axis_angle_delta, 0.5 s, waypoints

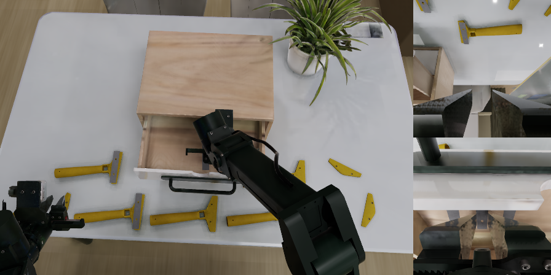R 466 -46 146, 39 -1 -92, 4 100 0, 17. L 312 318 235, 74 0 -67, 1 100 1, 24. Camera 154 -14 969, 39 1 -92, 1 -100 -1

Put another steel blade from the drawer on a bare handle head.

right position: -0.2 0.1 1.7; rotation: 0.67 0.26 0.70 0.5; gripper: 0.8
left position: 0.0 0.0 0.0; gripper: 2.4
